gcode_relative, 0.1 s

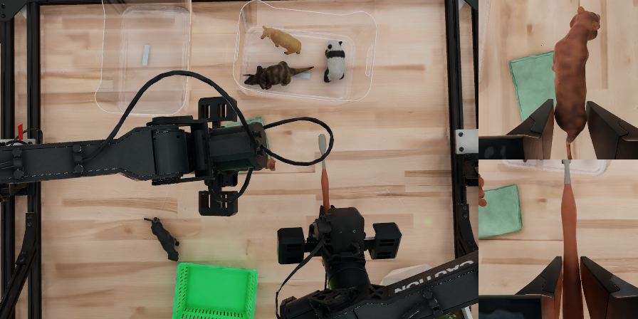R -68 -139 154, 61 3 -79, 3 -100 -2, 13. L 29 21 139, -1 -33 -94, -100 1 0, 24. Camera 0 2 870, 4 1 -100, -2 -100 -1

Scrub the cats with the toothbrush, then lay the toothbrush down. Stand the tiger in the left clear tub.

T1 G91 G1 X-8.5 Y9.6 Z6.0 A0.1 B0.1 C3.8 S0.0
T2 G91 G1 X-0.3 Y1.0 Z-2.4 A0.6 B0.1 C0.2 S0.0
